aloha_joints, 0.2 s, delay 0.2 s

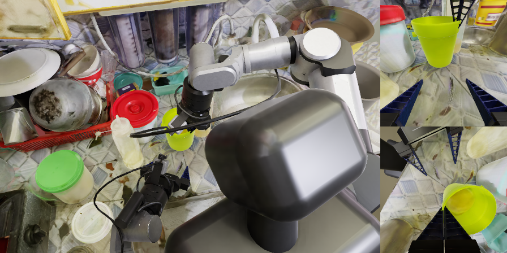R joints -110 -57 91 -95 70 -71 41, 405 -96 131, 1 17 -99, 94 32 6, 3. L joints 1 23 -21 -125 42 43 117, 368 -2 41, 60 -71 -36, -76 -64 0, 103. Camera 1 148 824, 49 -30 -82, -52 -86 0
[0.015, 0.396, -0.371, -2.185, 0.740, 0.743, 2.035, 1.00, -1.924, -1.002, 1.591, -1.659, 1.223, -1.232, 0.715, 0.03]

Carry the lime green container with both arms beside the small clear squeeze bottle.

[0.001, 0.389, -0.373, -2.170, 0.736, 0.744, 2.034, 1.00, -1.921, -1.009, 1.590, -1.668, 1.220, -1.232, 0.710, 0.00]
